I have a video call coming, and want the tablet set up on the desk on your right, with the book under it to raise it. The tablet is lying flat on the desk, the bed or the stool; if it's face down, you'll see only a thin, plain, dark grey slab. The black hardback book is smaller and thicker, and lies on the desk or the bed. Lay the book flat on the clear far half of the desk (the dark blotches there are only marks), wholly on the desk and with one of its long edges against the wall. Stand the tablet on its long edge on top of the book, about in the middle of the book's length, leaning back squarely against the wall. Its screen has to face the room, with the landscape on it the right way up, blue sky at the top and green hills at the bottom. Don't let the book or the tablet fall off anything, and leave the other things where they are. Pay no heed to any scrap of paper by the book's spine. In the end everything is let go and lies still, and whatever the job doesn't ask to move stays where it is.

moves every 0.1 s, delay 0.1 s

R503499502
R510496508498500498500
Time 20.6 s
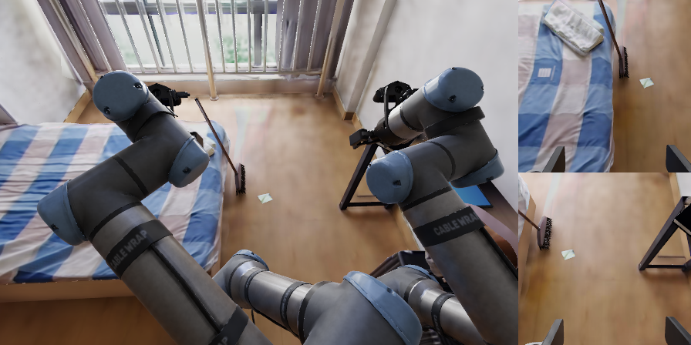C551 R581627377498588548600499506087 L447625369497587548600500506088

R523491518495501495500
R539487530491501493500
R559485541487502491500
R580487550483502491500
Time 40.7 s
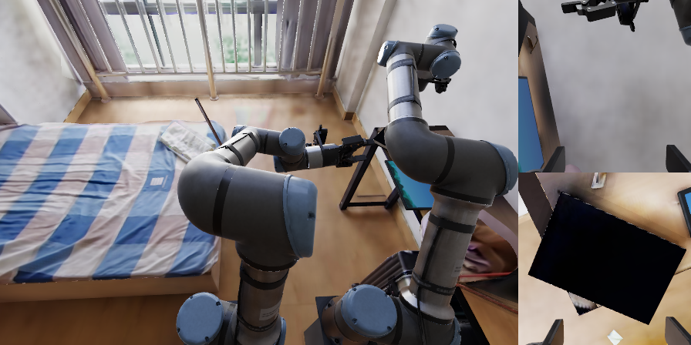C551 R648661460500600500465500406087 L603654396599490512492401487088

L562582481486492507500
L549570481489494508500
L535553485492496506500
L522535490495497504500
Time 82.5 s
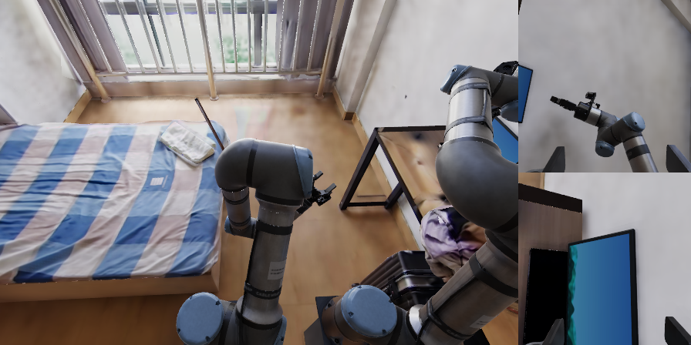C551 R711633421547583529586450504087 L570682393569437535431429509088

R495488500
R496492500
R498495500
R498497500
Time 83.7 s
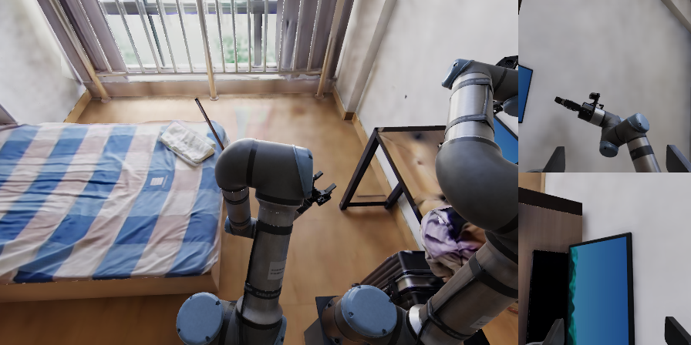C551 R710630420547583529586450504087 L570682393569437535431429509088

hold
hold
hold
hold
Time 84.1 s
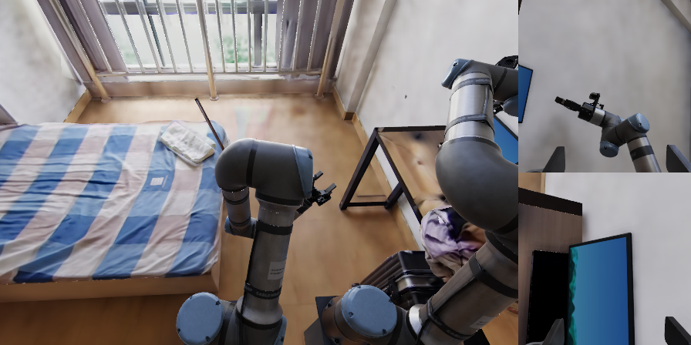C551 R710630420547583529586450504087 L570682393569437535431429509088

done
